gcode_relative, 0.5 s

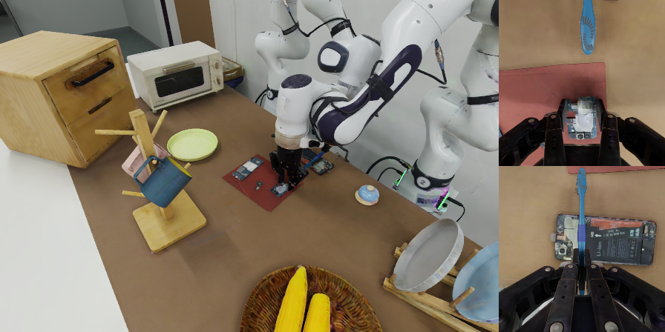R 253 135 62, 35 3 -94, 10 -99 1, 9. L 438 145 14, -1 0 -100, -7 100 0, 42. Camera 898 574 638, -44 -60 -67, -80 59 0

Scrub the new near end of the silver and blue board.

T1 G91 G1 X0.0 Y0.0 Z0.0 A0.0 B0.0 C0.0 S0.0
T2 G91 G1 X0.1 Y-0.6 Z7.7 A0.1 B-0.1 C-0.3 S56.5
